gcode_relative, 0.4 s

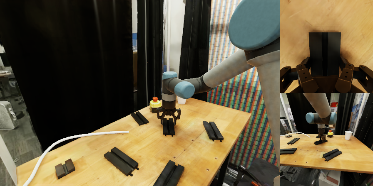R 594 -29 23, 0 -1 -100, -68 -73 0, 60. Camera 101 493 477, 78 -52 -34, -57 -82 -4

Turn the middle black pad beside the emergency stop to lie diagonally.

G91 G1 X0.5 Y-0.8 Z0.8 A0.4 B-0.1 C-1.1 S40.4
